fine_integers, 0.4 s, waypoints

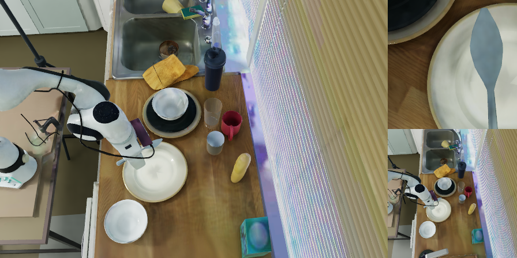R 533 -84 140, 6 6 -100, 45 -89 -2, 23. Camera 715 -569 1207, 4 47 -88, 100 -8 0
53291,-8380,14006,-30136,-7225,-1117,2314

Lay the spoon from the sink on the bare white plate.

56632,-12264,10488,-29988,-7607,-1202,1938
